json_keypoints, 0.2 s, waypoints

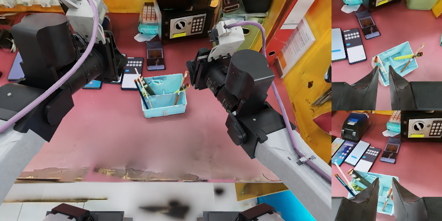R 385 -72 259, 90 40 -16, 38 -92 -14, 19. L 364 107 294, 85 -38 -36, -34 -92 18, 15. Camera 31 -1 667, 46 0 -89, 0 -100 0
{"right": {"points": [276.0, -119.1, 278.2, 377.3, -53.8, 261.9, 392.0, -89.5, 256.6]}, "left": {"points": [262.1, 152.2, 338.1, 358.2, 90.4, 297.5, 370.0, 122.8, 291.3]}}

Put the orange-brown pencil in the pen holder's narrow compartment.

{"right": {"points": [268.4, -127.7, 292.8, 369.4, -61.5, 278.8, 384.6, -97.3, 273.8]}, "left": {"points": [262.3, 152.1, 338.1, 358.3, 90.2, 297.5, 370.3, 123.0, 291.1]}}
